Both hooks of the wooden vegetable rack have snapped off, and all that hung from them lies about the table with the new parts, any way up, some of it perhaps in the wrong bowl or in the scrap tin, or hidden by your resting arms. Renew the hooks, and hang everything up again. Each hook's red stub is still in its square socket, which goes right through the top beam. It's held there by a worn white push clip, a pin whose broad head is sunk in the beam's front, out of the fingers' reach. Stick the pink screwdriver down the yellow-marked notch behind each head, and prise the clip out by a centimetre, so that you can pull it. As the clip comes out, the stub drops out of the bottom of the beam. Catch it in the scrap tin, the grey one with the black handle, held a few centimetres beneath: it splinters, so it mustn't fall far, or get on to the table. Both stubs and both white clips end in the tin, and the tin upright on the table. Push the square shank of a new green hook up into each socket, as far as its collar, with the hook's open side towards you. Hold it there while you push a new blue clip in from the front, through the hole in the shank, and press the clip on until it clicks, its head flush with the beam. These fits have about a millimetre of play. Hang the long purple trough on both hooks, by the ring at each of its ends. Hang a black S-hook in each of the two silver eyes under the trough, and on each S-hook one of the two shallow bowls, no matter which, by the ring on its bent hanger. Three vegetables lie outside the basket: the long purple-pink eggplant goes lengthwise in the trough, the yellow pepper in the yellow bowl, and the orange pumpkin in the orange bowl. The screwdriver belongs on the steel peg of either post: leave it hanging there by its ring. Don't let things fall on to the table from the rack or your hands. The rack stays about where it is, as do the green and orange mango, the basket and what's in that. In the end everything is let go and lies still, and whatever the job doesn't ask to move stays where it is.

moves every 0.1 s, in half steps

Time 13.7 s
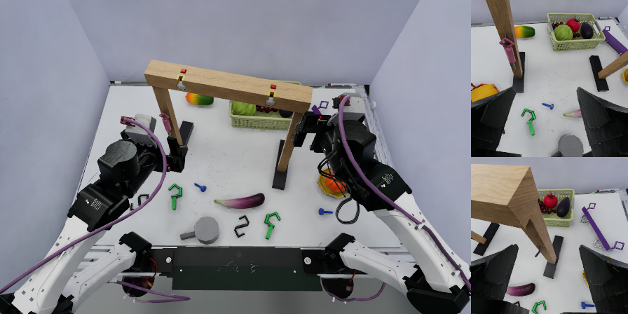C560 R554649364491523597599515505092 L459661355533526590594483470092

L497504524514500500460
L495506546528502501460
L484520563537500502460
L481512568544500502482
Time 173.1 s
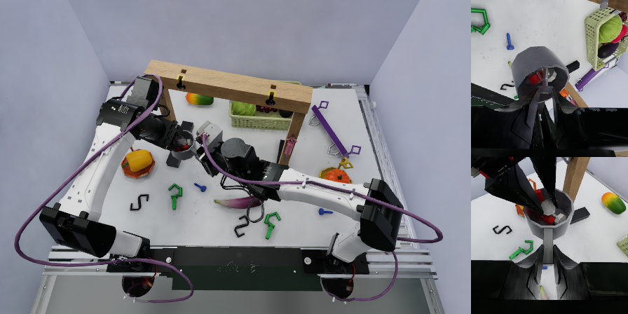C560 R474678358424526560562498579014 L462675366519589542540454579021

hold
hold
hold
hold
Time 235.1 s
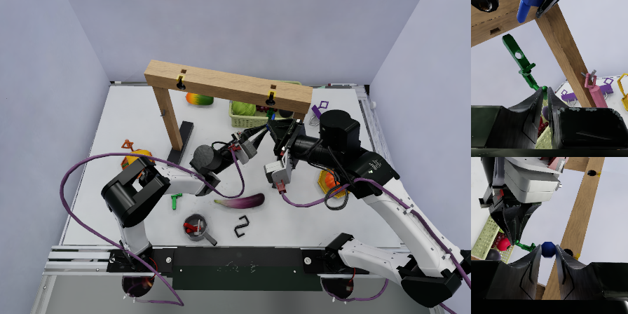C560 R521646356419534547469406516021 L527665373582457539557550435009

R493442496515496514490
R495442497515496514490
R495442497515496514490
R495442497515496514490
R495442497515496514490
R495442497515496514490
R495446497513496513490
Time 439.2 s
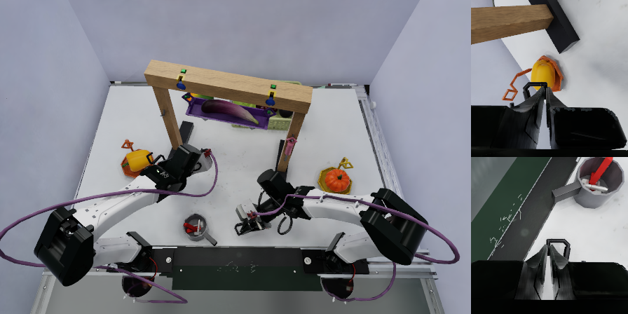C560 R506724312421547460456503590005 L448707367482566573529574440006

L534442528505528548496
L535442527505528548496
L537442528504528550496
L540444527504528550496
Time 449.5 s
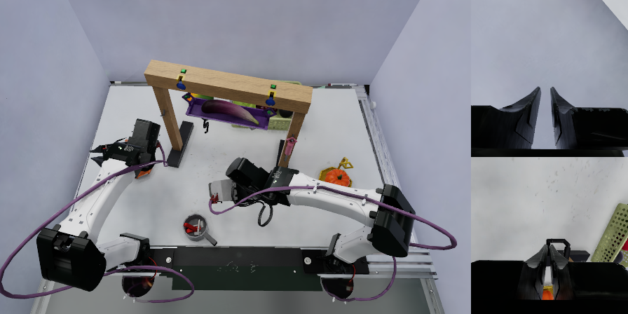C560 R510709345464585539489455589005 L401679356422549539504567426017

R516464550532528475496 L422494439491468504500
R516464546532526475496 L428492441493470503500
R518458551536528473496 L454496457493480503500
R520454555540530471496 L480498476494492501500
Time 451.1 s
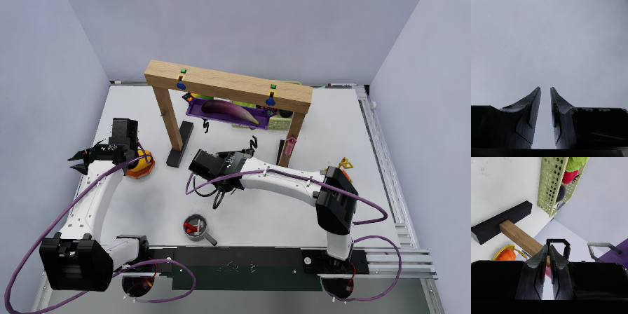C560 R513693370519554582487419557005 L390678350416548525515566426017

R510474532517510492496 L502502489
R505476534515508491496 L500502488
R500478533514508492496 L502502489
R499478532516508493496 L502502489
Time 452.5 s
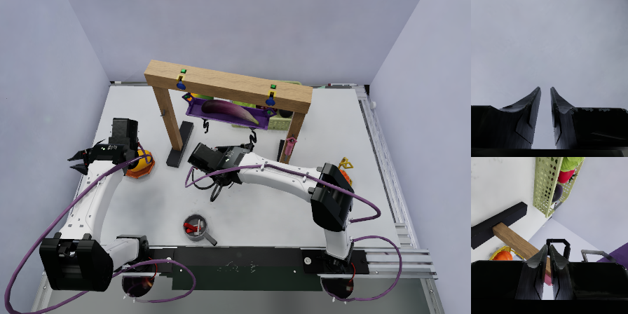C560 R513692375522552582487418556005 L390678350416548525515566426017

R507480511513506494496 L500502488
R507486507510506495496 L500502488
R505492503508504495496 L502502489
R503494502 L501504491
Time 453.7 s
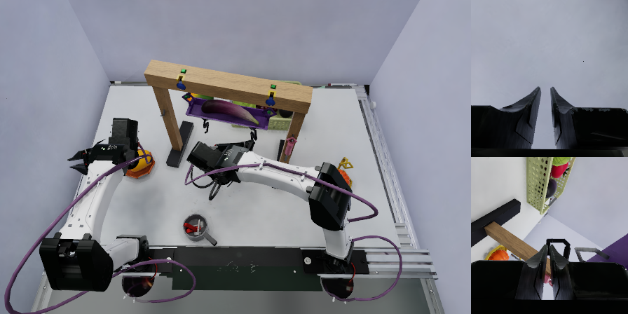C560 R513690376525548584486416552005 L390678350416548525515566426017

L502504489
L502504489
L502502489
L502504489
L502504489
L502504489
L502502489
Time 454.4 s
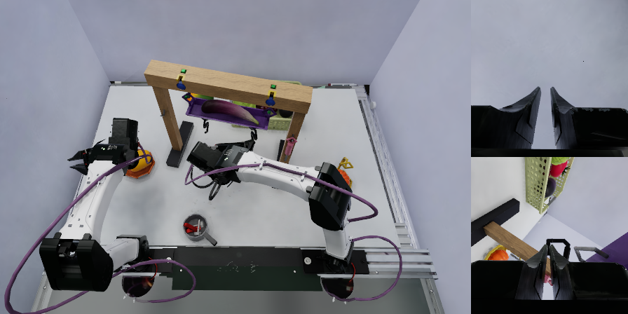C560 R514690376525547585487415551005 L390678350416548525515566426017

R495504508497498501496 L502504489
R491506518494496501496 L501504491
R487506528492496502496 L501504491
R484506533492496502496 L501504491
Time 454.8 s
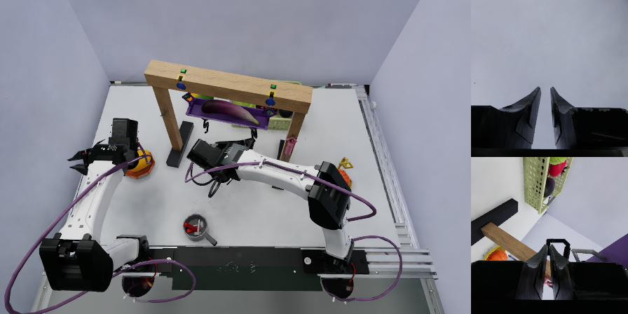C560 R514689378526547584487415551005 L390678349416548525515565426017

R480508535491496504496 L501504491
R478510531491494504496 L501504491
R482522522490494501496 L501504491
R486532510490494501496 L501504491
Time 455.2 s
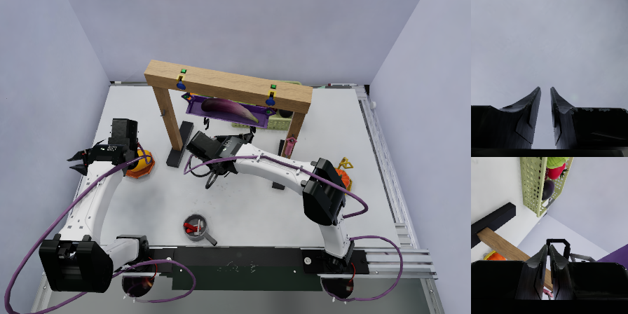C560 R513690382527548583488416553005 L389677349416548525515566426017

R491538504490494501496 L500504493
R490536496492494502496 L500506496
R494534491492494502496 L501506498
R495534485492492502496 L501506498
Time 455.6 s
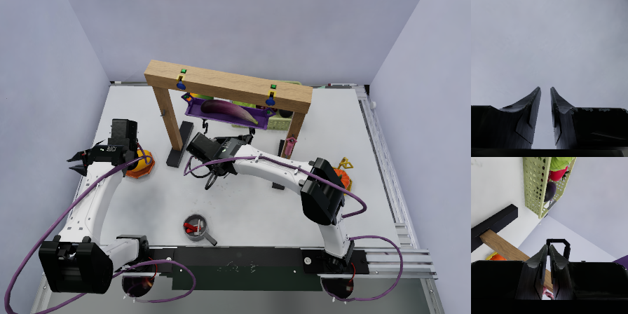C560 R513692382527549583487416553005 L389677349416548525515565426017

R494528487492492502496 L501506498
R493520489493494503496 L501506498
R491506499497496505496 L501506498
R491500504497496505496 L501506498
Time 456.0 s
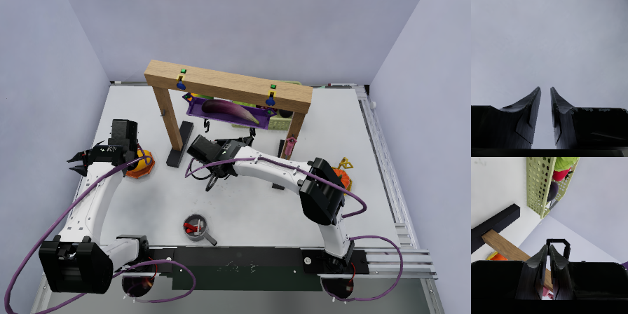C560 R513694382527549583486417554005 L389678348416548525515565425017

R491500504497496505496 L500504500
R489500503497496505496
R487500501497496505496
R487502501497496505496
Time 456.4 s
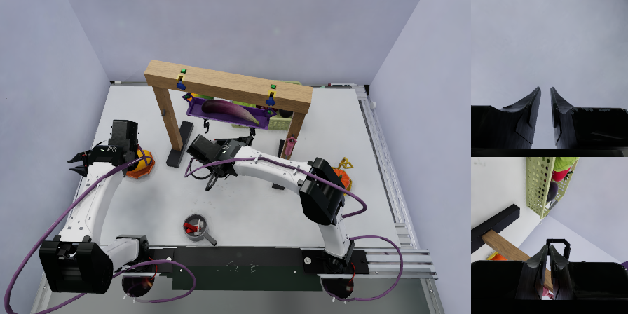C560 R513693382527549583487416553005 L389678348416549525515564425017

R488504500497496505496
R490506501497496505496
R490506501495496504496
R490506501496496502496
R490506501496496502496
R490506501496496502496
R490506501496496502496
R490506501495496504496
R490506501496496502496
R491506499496496502496
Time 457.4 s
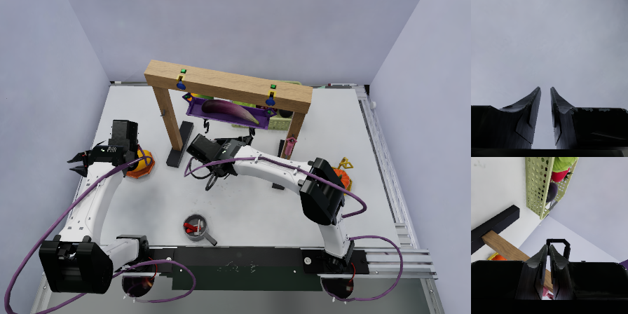C560 R513693382526549583487416553005 L389678348416549525515564425017

R493506500
R493506500
R497502501499498502514 L502500501500500500514
R503500499500500500512 L502500501500500500514
R500492477499502497510 L504510509507492488510
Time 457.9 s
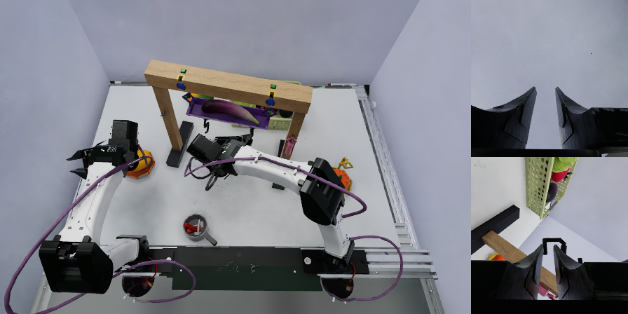C560 R513693382526549583487416553017 L390678348416549525515564425030

R500486455496502495500 L505520518516484479500
R495478445498502496500 L509526531523476467500
R489476439498500499500 L511522540532470461500
R506484438500504507500 L514518542537466457500
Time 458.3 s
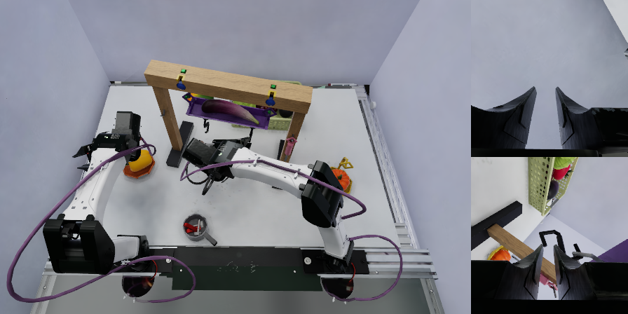C560 R511690376526550583488417554017 L391682354420556521528566431030

R527492439501508517500 L513520539535464456500
R555494435501510524500 L514522535531464458500
R575488426503512530500 L516522531528466459500
R572478427502510534500 L514518523524470465500
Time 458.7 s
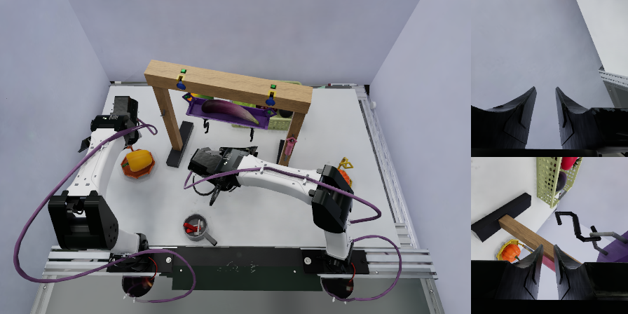C560 R518690368526551582497416554017 L392685361427566518549568445030

R569480432502510539500 L514516523523472467500
R572496434498510537500 L516514524523472467500
R575508436495510535500 L515512526523472467500
R579514441494510539500 L517514529523470467500
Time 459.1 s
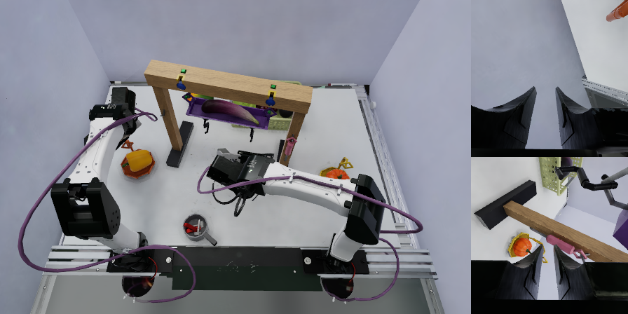C560 R529687360523553581514415552017 L394687366434573517562566457030

R581516447495510542500 L519514531522468464500
R570518456495508537500 L518512528520472468500
R570520468495512542500 L522514533522468464500
R571526476495514546500 L525514535523466463500
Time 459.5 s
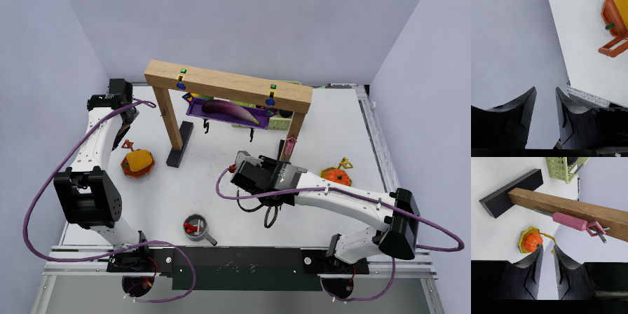C560 R541688354517557580531419551017 L396689371442580516575560471030

R555528485494512536500 L521510527519472469500
R554524489494510539500 L521512530520470465500
R550526496494510543500 L523512531521466463500
R565536498492514547500 L526508545525462459500
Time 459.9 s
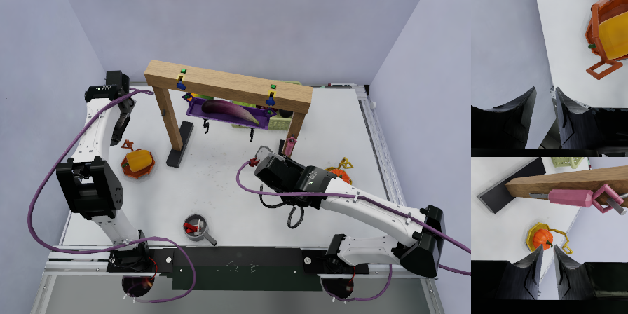C560 R553690353514560579550427547017 L398691377451586516585551486030

R571530500493514550500 L529510551528460456500
R561528501496510552500 L533514549526458455500
R554534501496508552500 L536512548527458453500
R548538499499506551500 L540516546525456452500
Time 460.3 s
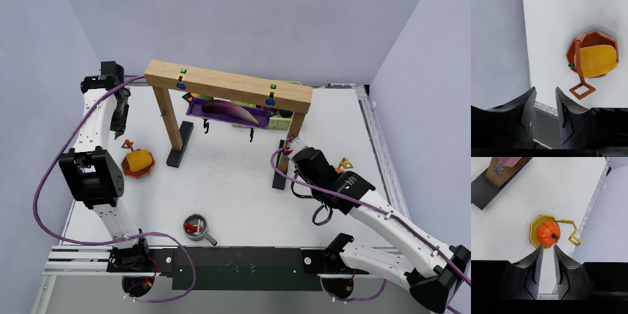C560 R568692353510563577573442538017 L401693385463591519593536507030

R539538501501504550500 L545518545525458452500
R531540500506502551500 L544526542524456451500
R526542500509500550500 L546534540523458453500
R519546500511500550500 L529548540521458454500
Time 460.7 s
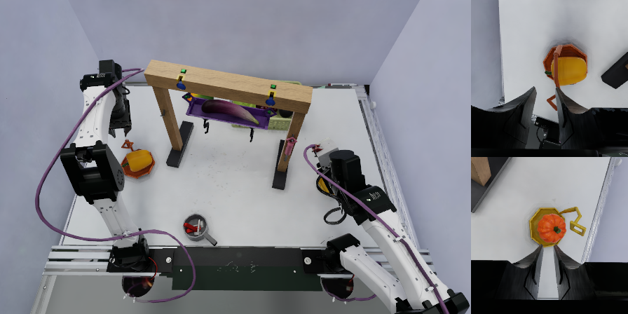C560 R580697351507563577588460525017 L407698390477595522595518526030

R516548501514500549500 L517562537518460457500
R512548500518498551500 L504582524508468465500
R513546499520500550500 L495590516502478475500
R512544500524500548500 L498562515502486482500
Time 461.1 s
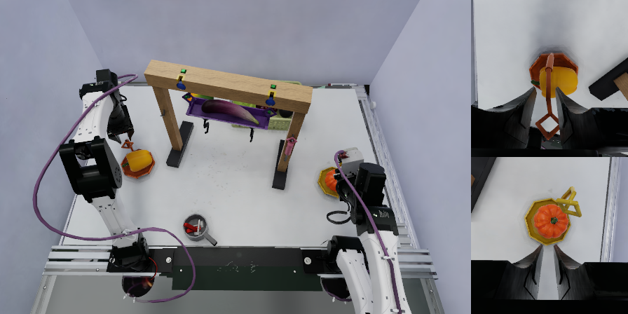C560 R590705348505559581598480508017 L406709391485597519592506539030

R506540501526500545500 L504532517506492487500
R490524508522492533500 L504504519508494491500
R492516514522492525500 L503498514508494491500
R494512517523494519500 L503498507505494492500
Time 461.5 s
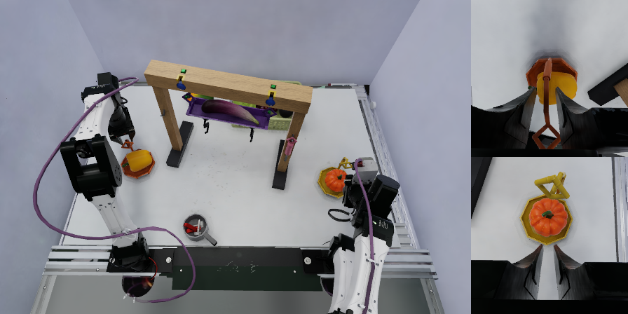C560 R594711347503554584600495499017 L406712392486597520592505539030

R505516515522500518500 L503498507505494492500
R504512512518500513500 L504498505504494493500
R490508520515494510500 L502498504503494492500
R483510523510490506500 L503498502503494492500
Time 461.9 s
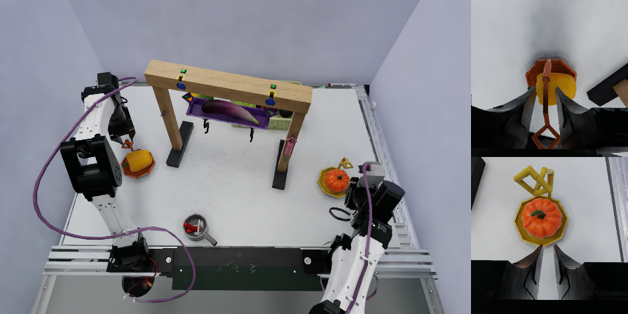C560 R597713347506550586600500493017 L406712393486597521592505540030

R481516523508490505500 L503498502503494492500
R482518522504490505500 L503498502503494492500
R484520521504490505500 L503498502503494492500
R488522519503492502500 L503498502503494492500
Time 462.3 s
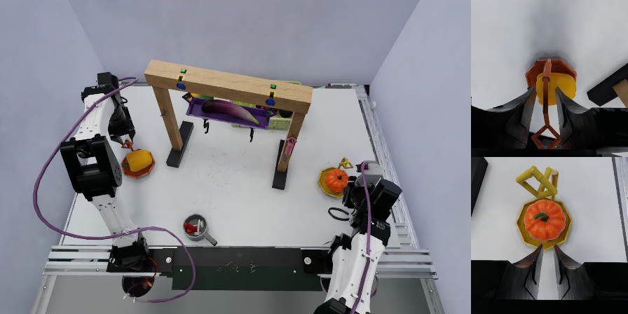C560 R596715349504551586600502494017 L406712393486597521592504540030

R489520517503494502500 L503498502503494492500
R489514514504494500500 L503498502503496492500
R490506512506494501500 L501498503501498494500
R489506510506494501500
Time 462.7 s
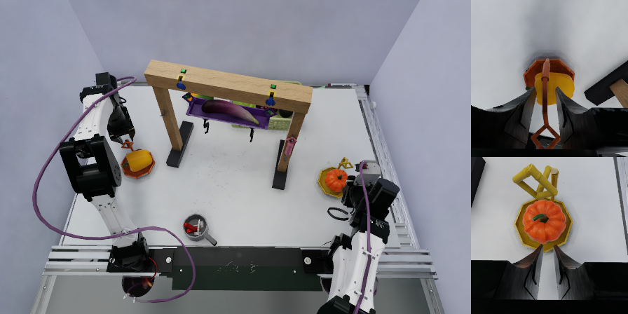C560 R596716350504551586600501494017 L406712393489597521591501542030

R487508509505492503500
R487508509505492503500
R487508506505492503500
R487508506505492503500
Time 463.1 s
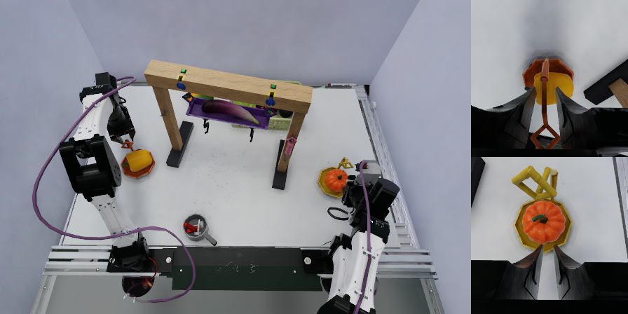C560 R596716350504551586600501494017 L406712393489597522591501542030

R487508506505492503500
R487508506505492503500
R487508506505492503500
R487508506505492503500
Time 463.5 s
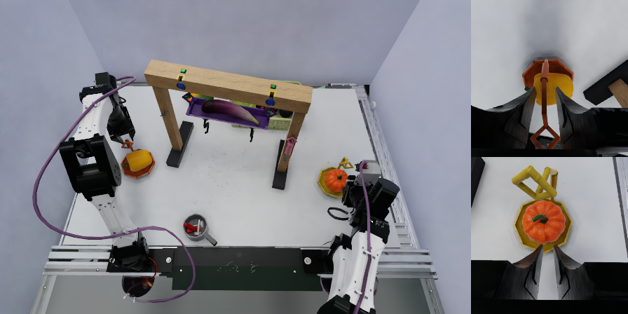C560 R596716350504551586600501494017 L406712393490597522591500542030

R487508506505492503500
R487506506503492502500
R490498505504494500500
R494494506
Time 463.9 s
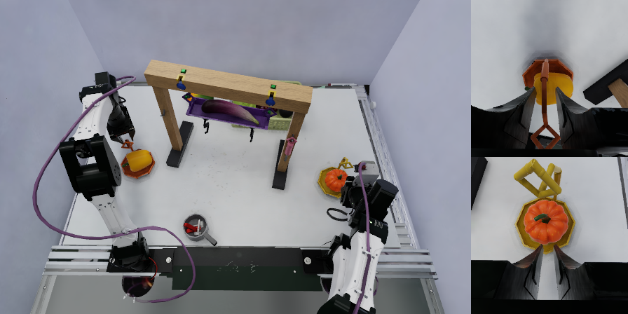C560 R596718350503550587600502496017 L406712393490597522591500542030

R493496503
R493498503
R493498503
R493500503
R492500502
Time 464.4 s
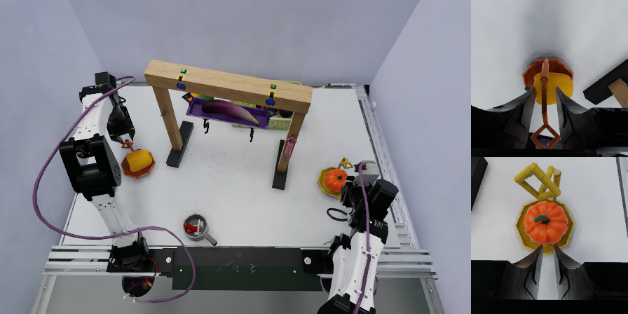C560 R596717351503549587600502496017 L406712393490597522591500542030

R492500502
R492500502
R493500500
R494498501
R494500501
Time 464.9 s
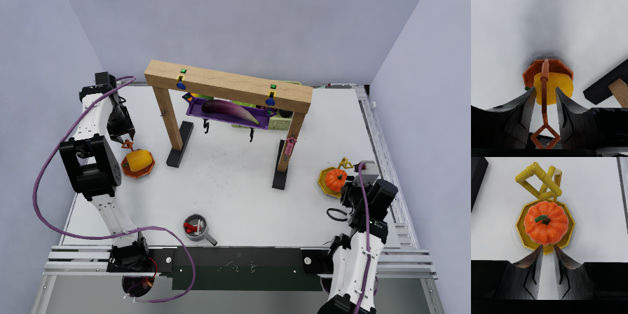C560 R596717351502549587600502496017 L406712393490597522591500542030

R494500501502498501540
R494498501502498501540
R494500501502498501540
R494498501502496501537
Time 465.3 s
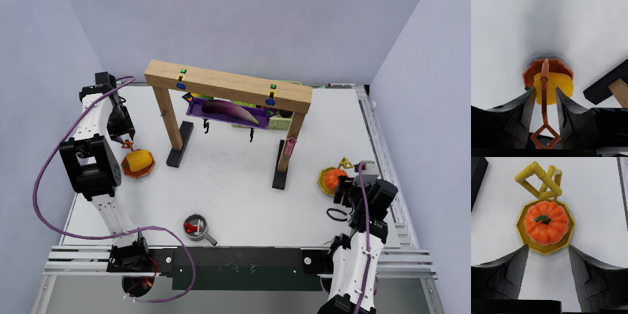C560 R595718351502549587600502496067 L406712393490597522591500542030

R494498501502496501532
R494498501502498501517
R494498501
R497498501
hold
R504500512504500498500 L496516507500494500500
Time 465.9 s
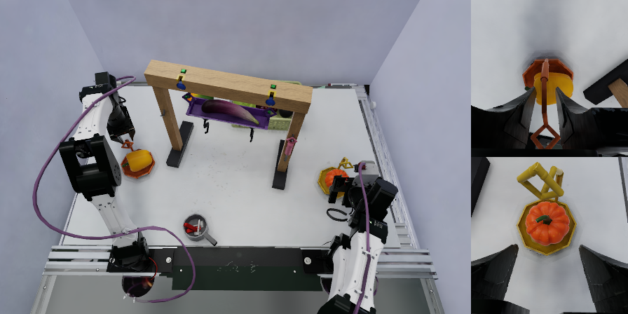C560 R595717351502549587600502497091 L406712393490597522591500542030

R508500524505502496500 L490532512500490500500
R507506530505502496500 L489538514500490500500
R503512533 L490538512500492500500
R503512533506502499500 L495532508
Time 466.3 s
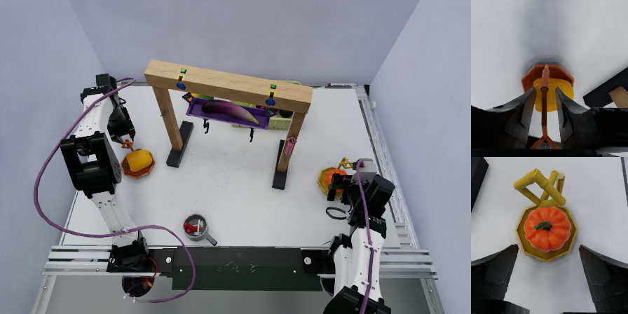C560 R595720354501549587600502498091 L405715395490597521590500544030

R505508534507502497500 L497528505
R505506534507502497500 L497532501
R502506534507502497500 L498538496
R501506529507502497500 L499536494
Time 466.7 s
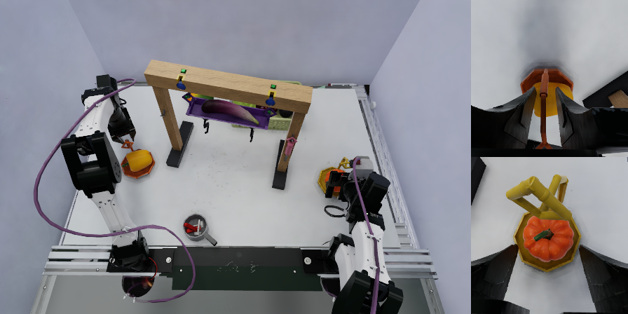C560 R595723358500549587600503498091 L405717396489597522590500544030

R501508524506502499500 L499528494
R503504518 L499522497
R503502514 L499518494
R501496513 L499518494
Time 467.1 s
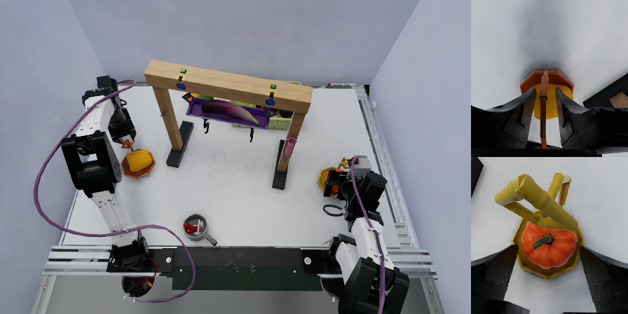C560 R595725360500549587600504498091 L405718396489597522590500544030

R503498511 L500518493
R501500510 L500520493
R501504510 L500518493
R499504509 L500518493
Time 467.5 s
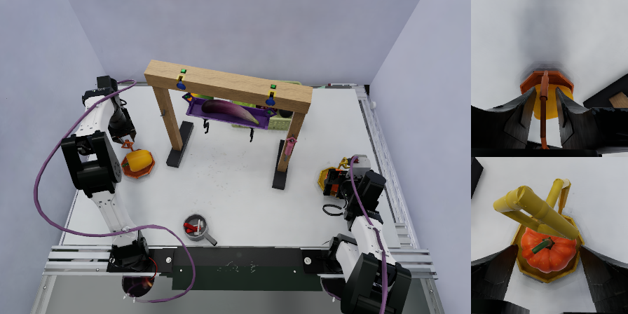C560 R595725361500548588600504498091 L405718396489597522590500544030

R502504508 L500518493
R502502508 L500518493
R502502508 L500518493
R502502508 L500518493
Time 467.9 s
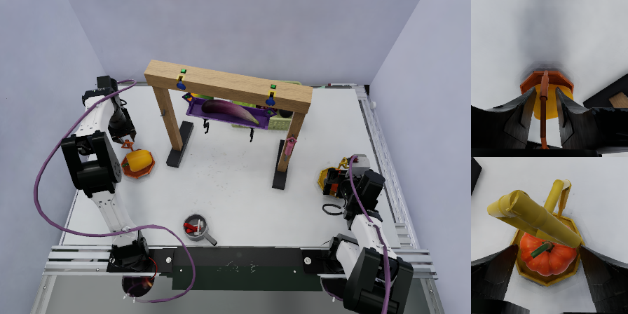C560 R595726362500548588600504498091 L405718396489597522590500544030

R501504510 L500518493
R499506509499502497500 L500516493
R499506506 L500512496
R500504504 L498506499
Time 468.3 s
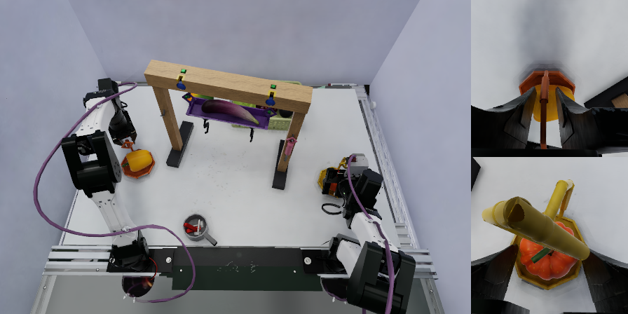C560 R594727363500549587600504498091 L405720395490597521589500545030

hold
hold
hold
hold
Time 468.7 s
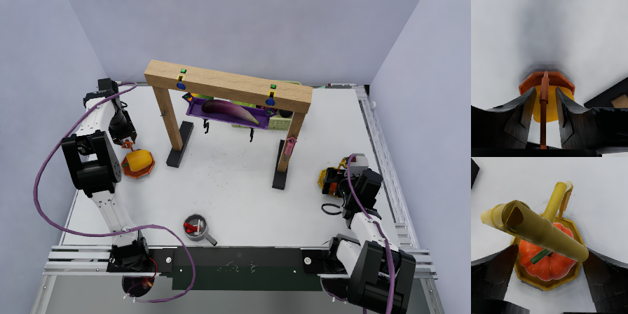C560 R595727363500548588600503498091 L405720395490597521589500545030

hold
hold
hold
hold
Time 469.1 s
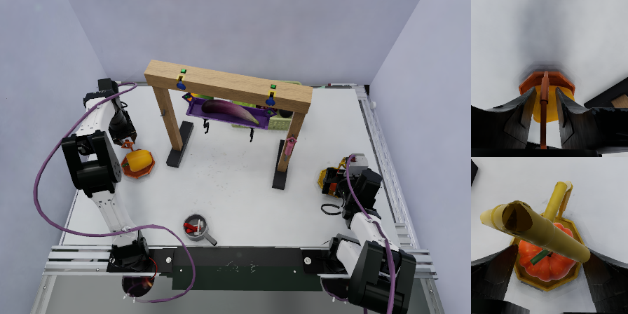C560 R595727363501548588600502497092 L405720395489597521589500545030

hold
hold
hold
R498500499499498502460 L500500500498502499470
R498500499499498502460 L500500500498500499470
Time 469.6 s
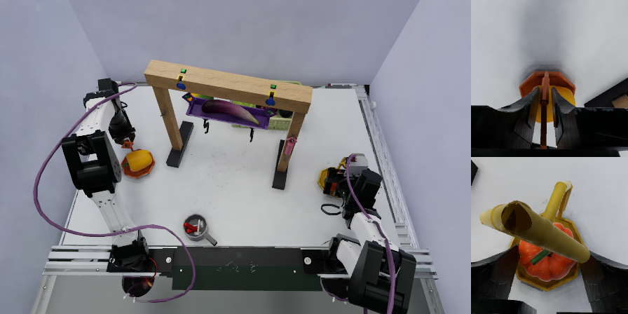C560 R595727363501548588600502497082 L405720395489597521589500545015

R500500500499498502460 L500500500498502499482
R500500500500500500460 L502500501498502499491
R500500500500500500460 L502500501498502499491
R500498500500500500460 L500500500498502499491
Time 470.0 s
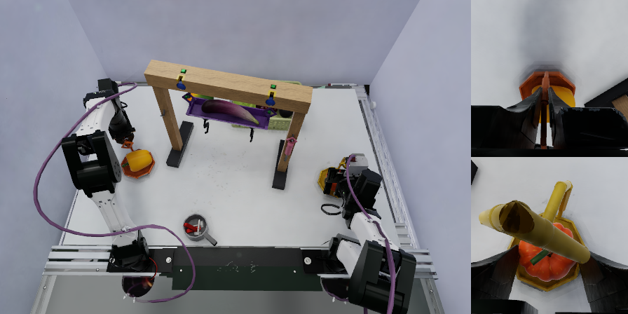C560 R595728363501548587600502497081 L405720395489597521589500545011

R500482500 L501464503502500501491
R500464500 L501430503504500500491
R502448504 L501432503
R504438509504500498490 L500442504
R505442510 L502464497
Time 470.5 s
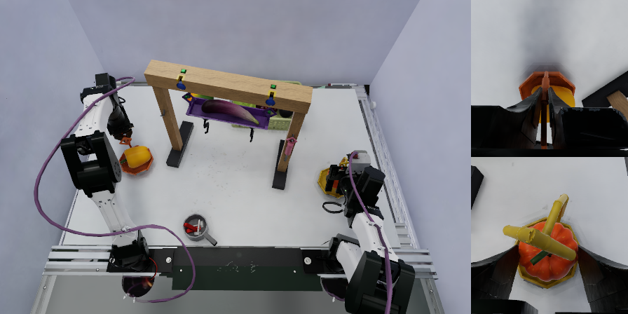C560 R595722364502547588600502497081 L404716396489597522589500546011

R502466504 L503480492500500500491
R502478501 L502486497500500500491
R502484501 L502488497
R501486503 L502488497
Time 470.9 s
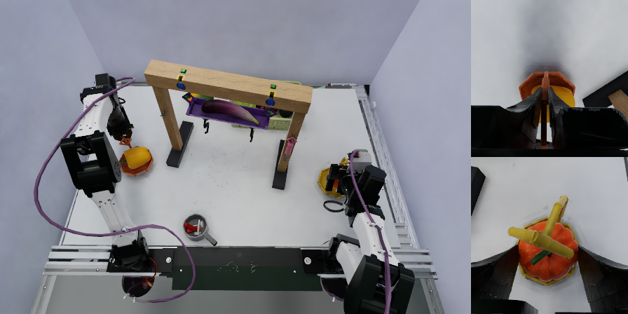C560 R595721363501548587600502497081 L404716395489597521589500546011

R501488503 L504488498
R501492503503500499490 L504488498
R500498500500500500490 L504488498
R500500500 L504488498
L504488498
L504488498
L504488498
L503488499
L503488499
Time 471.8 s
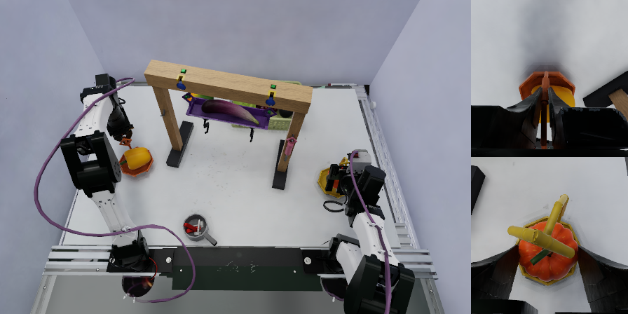C560 R595722363501549587600503497081 L405716395489597520589501546011

L501490503
L501488503
L500488504
L501488503
L502488504
L501488506
L500488504
L500488504
R499500487497498501490 L503488492501488498491
R495504473494498501490 L505488477499474497491
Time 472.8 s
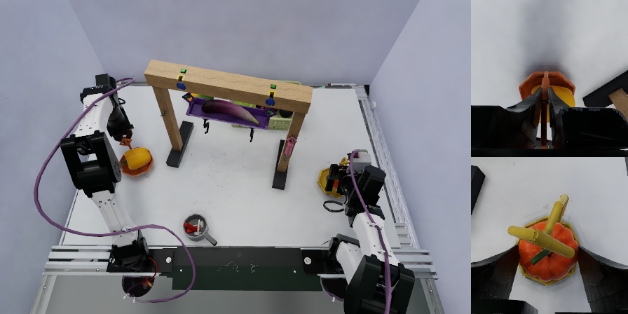C560 R594721363501549587600502497081 L405716394489598519588501548011

R496500465494498501490 L505486470499466497491
R495500459493498503490 L505484465501462498491
R492504460494498506490 L503482464503460499491
R486508458495498508490 L501482468504460500491
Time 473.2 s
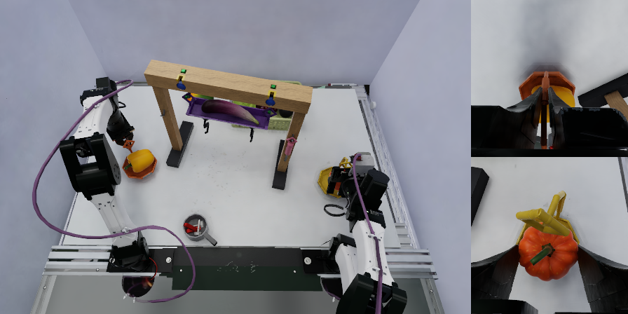C560 R594718359502547588600503496081 L406716390487598515579501562011

R455504470498490515490 L502486471503460499491
R428498479502486520490 L501488472503462499491
R430500487499486521490 L499490478503470499491
R420502492496480518490 L498490477501472498491
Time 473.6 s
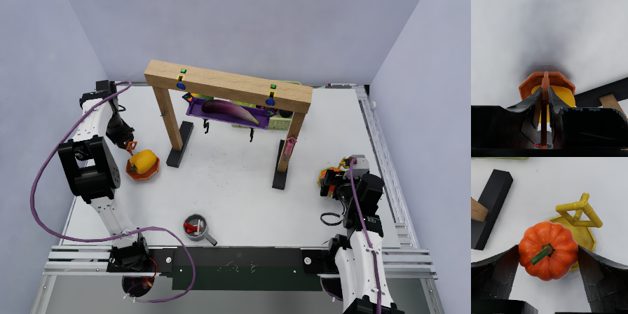C560 R585715358492542590600508505081 L406716387486598513568500574011

R424504497492482516490 L498488477503472499491
R426504498492482514490 L498488477503474499491
R421500495490476508490 L500488474502472501491
R423494494491472504490 L500486474502470501491
